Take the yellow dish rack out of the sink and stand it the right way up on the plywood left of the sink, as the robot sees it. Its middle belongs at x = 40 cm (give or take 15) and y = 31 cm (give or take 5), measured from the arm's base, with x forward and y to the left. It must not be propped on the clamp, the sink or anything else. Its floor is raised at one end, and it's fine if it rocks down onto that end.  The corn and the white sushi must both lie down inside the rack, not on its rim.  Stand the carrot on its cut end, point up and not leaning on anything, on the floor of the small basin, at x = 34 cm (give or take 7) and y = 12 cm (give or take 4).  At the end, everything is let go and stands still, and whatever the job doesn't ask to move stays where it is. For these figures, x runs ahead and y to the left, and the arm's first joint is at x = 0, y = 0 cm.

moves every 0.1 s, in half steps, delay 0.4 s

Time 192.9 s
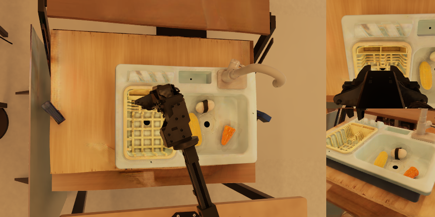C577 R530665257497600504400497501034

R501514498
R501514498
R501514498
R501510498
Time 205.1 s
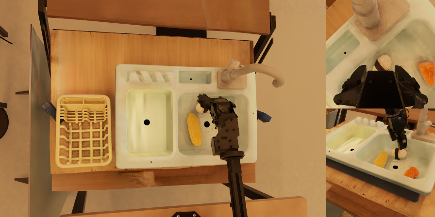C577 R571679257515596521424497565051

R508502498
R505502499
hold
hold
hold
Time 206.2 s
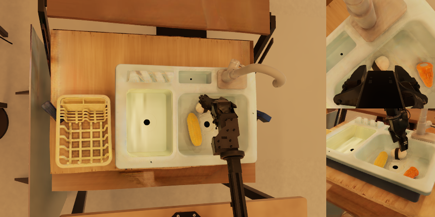C577 R573680257517596521424499565051

R499528497
R498516499
R498506499
R499500502500500500460
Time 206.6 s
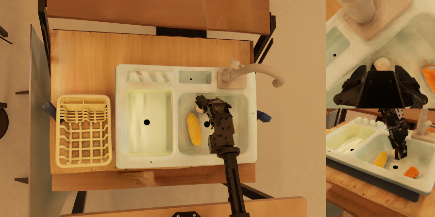C577 R573687257516596521424498565051

R500500500500502500460
R500500500500500500462
R497500501500500500469
R500500500500500500469
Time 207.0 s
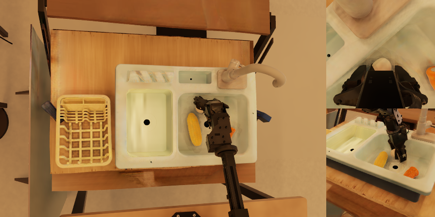C577 R573690257516597520424499565044

R500500500500500500469
R498470503504500500490
R498442508506498501490
R495434504
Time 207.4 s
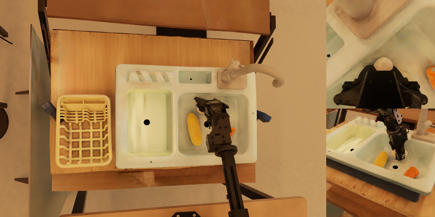C577 R573690257516597520425499566031

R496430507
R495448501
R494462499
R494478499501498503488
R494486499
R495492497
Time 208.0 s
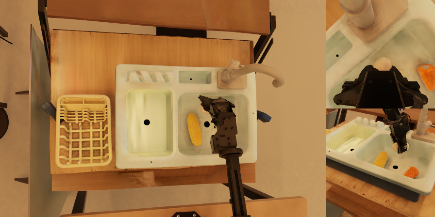C577 R573682257517596520425500566021

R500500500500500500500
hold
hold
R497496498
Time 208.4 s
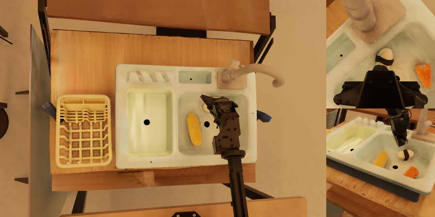C577 R573679257517596521424499565000

R498498499499500502540
R498498499500500500540
R498498499500500500537
R498500499500500500517
R499498502500500500505
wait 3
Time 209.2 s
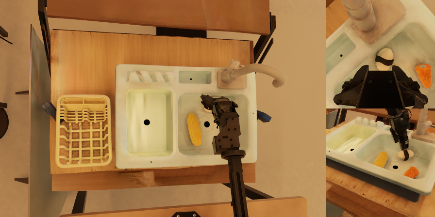C577 R573679257517596521424499565045

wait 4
R504506500498494503500
R509512500494488506500
R512514502490482510500
R520514505488478514500
R520520502487478515500
R520522502486480513500
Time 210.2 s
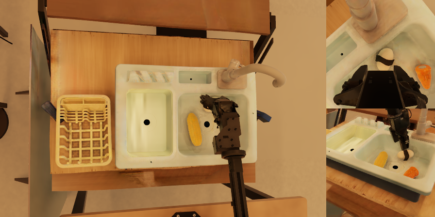C577 R573679257516597521421499562047

R515526502490486510500
R512530502493490508500
R510532499495496504500
R505532499
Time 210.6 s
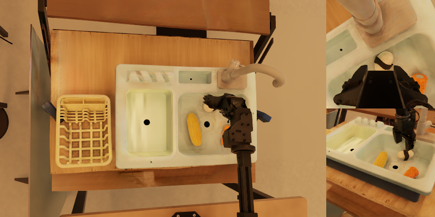C577 R576680258505599516412497547047

R501530498
R502526501
R500526500
R500524500
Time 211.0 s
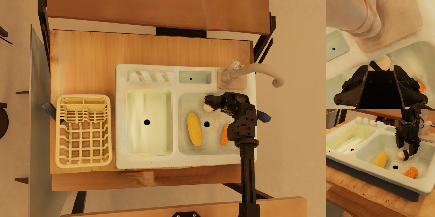C577 R578684258501599511409496542047

R500522500
R497522501
R498520499
R498514499
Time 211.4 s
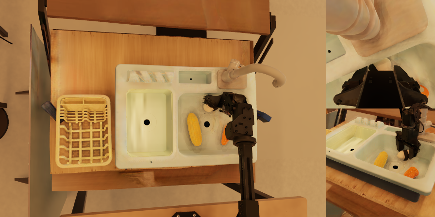C577 R578687258501599512409496542047

R500508500
R499508502500500500495
R500508500500500500495
R499506502502500501493
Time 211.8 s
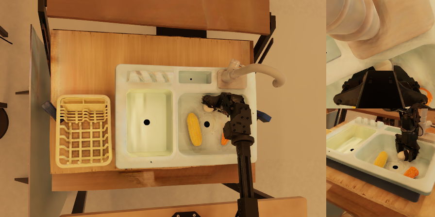C577 R578690258501599511409496542047

R499506502502500501493
R498506499499500502493
R498502499499500502493
R501502498500500500493
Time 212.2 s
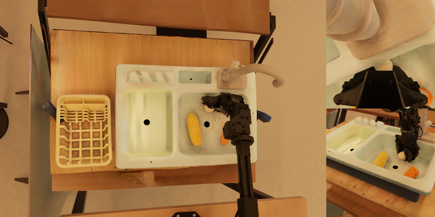C577 R578690258501599511409496542042

R501500498500500500493
R500500500500500500493
R500500500500500500495
R501502498500500500495
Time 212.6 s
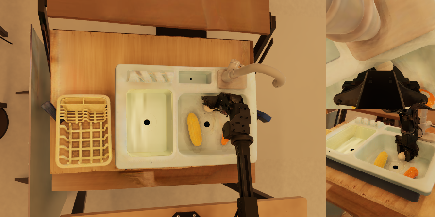C577 R578691258500599512409495542033

R502500501500500500506
hold
hold
hold
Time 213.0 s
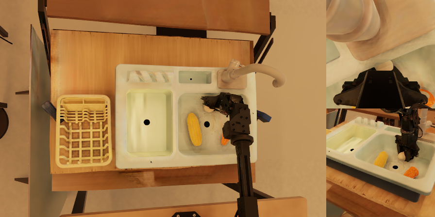C577 R578691258500599512409495542032

R501472503503500499500
R503442506507500499500
R505430503
R506430501
R504442500
R502458501
R500474500
R500482500
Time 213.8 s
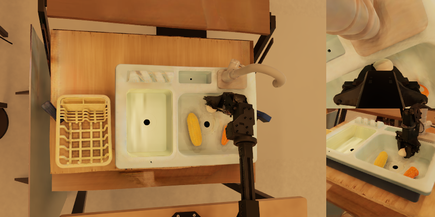C577 R578685258500599511409495541032

R501486498
R500486500
R501488498
R501486498
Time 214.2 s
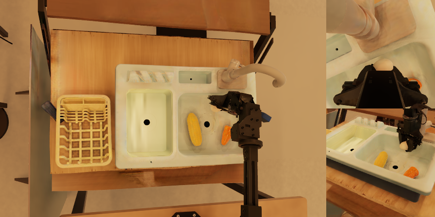C577 R579680258500599512409495542032

R500490500
R500494500
hold
hold
hold
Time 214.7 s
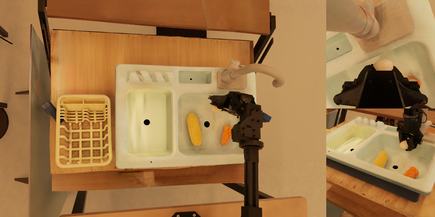C577 R579679258500599512409495542032

hold
R489480499498504499500
R481458496498510499500
R459454495499514497500
R439460493499514497500
R429466492498510496500
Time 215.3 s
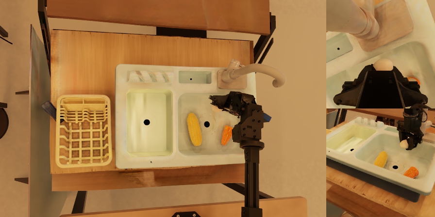C577 R579678258500599512409495542031

R425480490498510496500
R425492487499512495500
R421498485496510495500
R447502488496504495500
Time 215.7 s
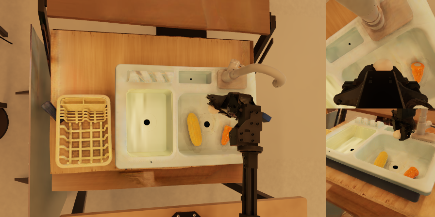C577 R571670256500599510415495553031

R448510494496504495500
R438516492495512497500
R427518491494512494500
R444516493496504495500
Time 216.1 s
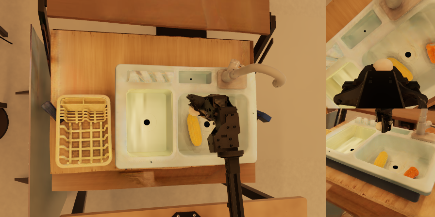C577 R558667255502600509421496561031

R444516493496506495500
R434516490496512495500
R426518488496512495500
R444514489496504495500
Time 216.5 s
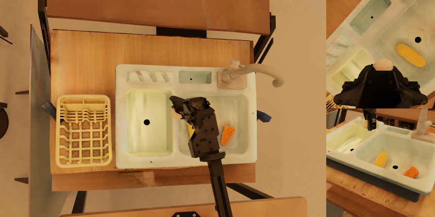C577 R546667253503600507426497567031

R448514491496504495500
R436516491496512495500
R426518488496514495500
R446518490497506494500
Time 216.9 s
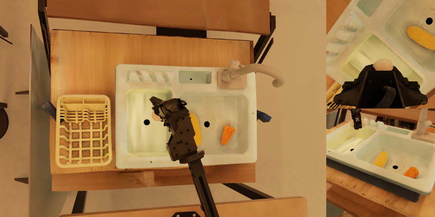C577 R535668251503600505432498573031

R447518488496504495500
R436518487496512495500
R425520487496514495500
R441520487496504495500
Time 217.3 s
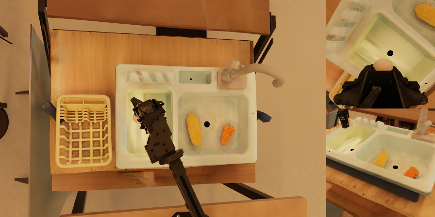C577 R524669250504600503439500579031

R443526486496504495500
R435530484496514495500
R426534481495514497500
R447528484495504497500
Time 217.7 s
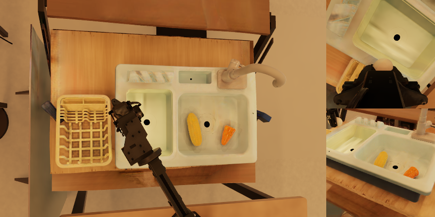C577 R513670248505600501446502584031

R453536482496506495500
R445546480496514495500
R441552478495514497500
R455542479495506497500
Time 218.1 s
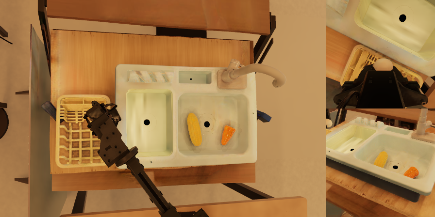C577 R502673246506600499453503588031

R470544480496504495500
R477546484498506496500
R480548486497506498500
R480542486
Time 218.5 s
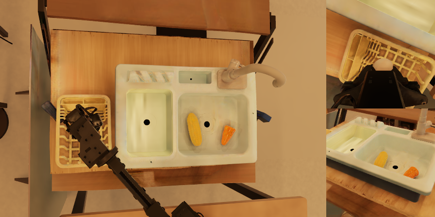C577 R492679244506600497461505592031

R484536488498504499500
R488530489
R490528490
R492528491
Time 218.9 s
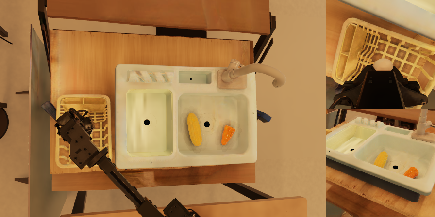C577 R489684242507600496465507593031

R492528491
R493530492
R493530492
R493524492
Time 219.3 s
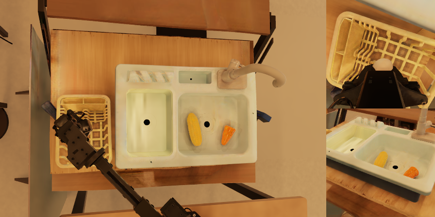C577 R488688241507600495466507594030

R495518493
R494514494
R496512495500502500514
R493512496500502500512
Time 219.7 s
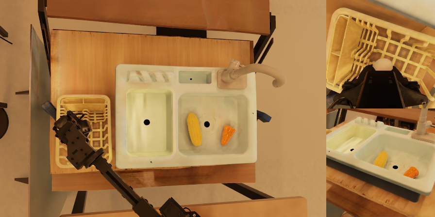C577 R487691240507600495466507594030

R495512497500502500506
R496508495
R498504496
R498504499
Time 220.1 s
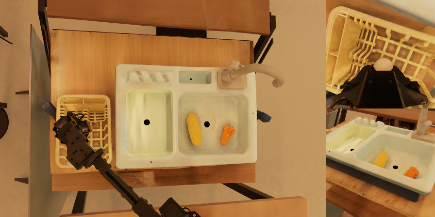C577 R487691240507600495466507594039

hold
hold
hold
hold
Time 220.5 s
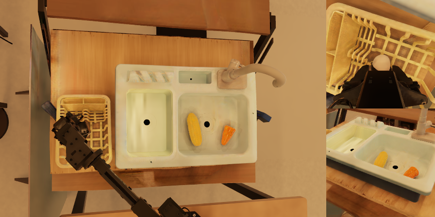C577 R487692239507600495466507594042

R507470511502492501500
R516440521504484505500
R537426519502472504500
R559428513500464500500
R573432517503468502510
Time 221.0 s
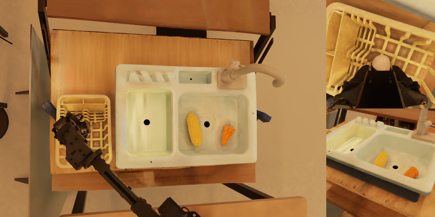C577 R487692239507600494466508594042

R579444515503472502510
R561456514505478503506
R562462512505478503500
R571466508505472503500
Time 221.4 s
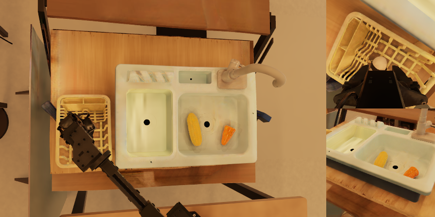C577 R492683240506600495445508583044

R567470508504478500500
R571468508504480500500
R576470504503472502500
R568472506505478503500
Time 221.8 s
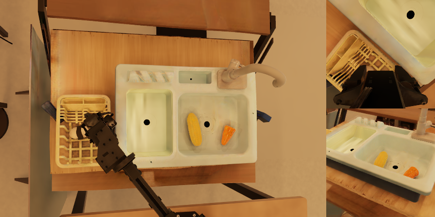C577 R503677241505600495429507570051

R569472507505480503500
R577474502503474502500
R568476502504480500500
R570476503503480502500
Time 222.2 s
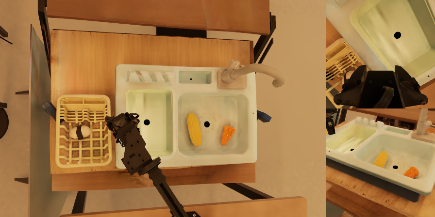C577 R515673241504600496417506556051

R575474501502472504500
R566478501503480502500
R568482502504482500500
R576484500503472502500
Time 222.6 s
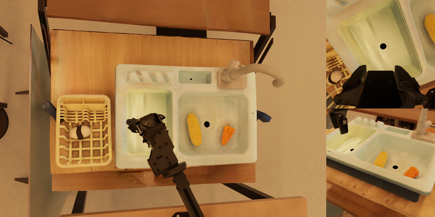C577 R527670241503600498408504540051

R569484500503480502500
R572492499503482502500
R576498500503474502500
R567500499503480502500
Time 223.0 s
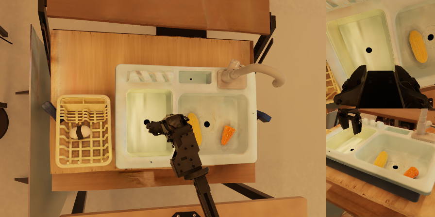C577 R539668241503600499402503520051

R557514498501484503500
R548530497498482503500
R543532497497484501500
R536528497497486501500
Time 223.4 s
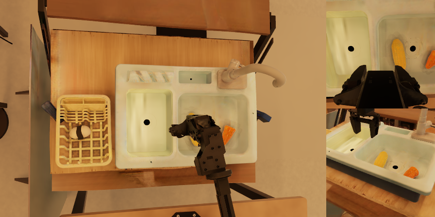C577 R552668241502600499400502501051

R523514497499492502500
R515516497500496500500
R510522499500494500500
R508520498497494501500
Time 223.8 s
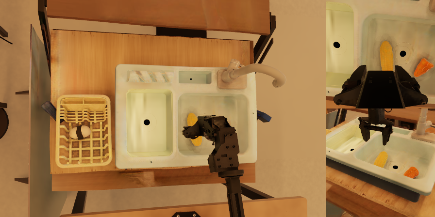C577 R560672241500600500401501487051

R510518499497494501500
R510516499
R508518498500496500500
R509516496500494500500
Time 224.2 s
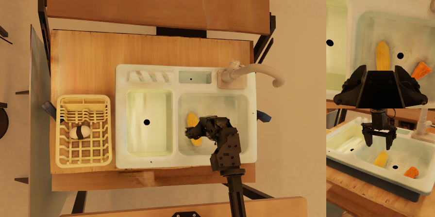C577 R562675241500600501401500483051

R508514498
R506508497
R504504498
R504500500
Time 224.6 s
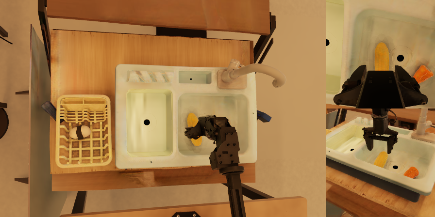C577 R563678241500600501402500480051

R505500499
R505500499
R505500499
R503502499
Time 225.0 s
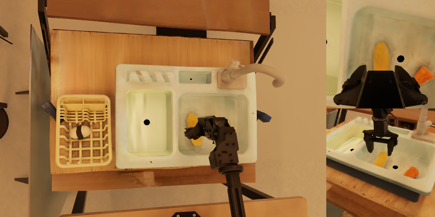C577 R563680241500600500402500479051

hold
hold
R501516498497498501500
R501530498
R499540497
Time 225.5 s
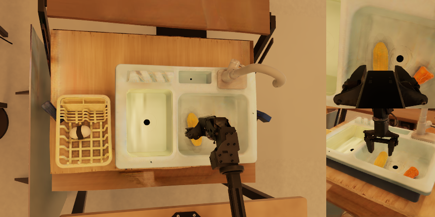C577 R564680241500600500402500479051

R499542497
R499534497
R499528497
R501514498
R501504498
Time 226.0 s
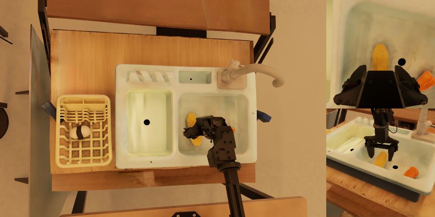C577 R564685241500600500402500478051

R500500500500500500460
R497500501500500500460
R497500501500500500462
R500500500500500500470
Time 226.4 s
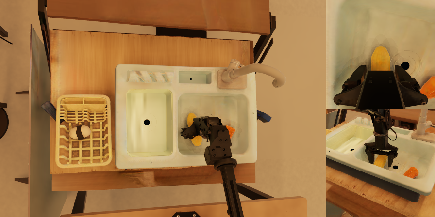C577 R564690240500600499402500478051

R500500500500500500470
R500500500500500500470
R500474504503500499490
R499448506505498499490
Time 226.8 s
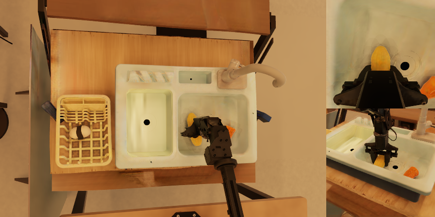C577 R564690240500600499402500478030

R498438503
R501434503
R502448501
R502462501
R500478500
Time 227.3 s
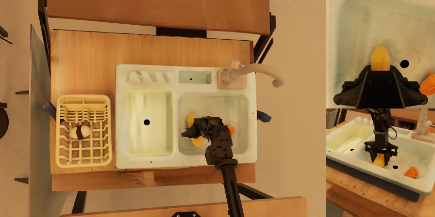C577 R564687240500600498402499478030

R500484500
R501488498
R501488498
R501490498
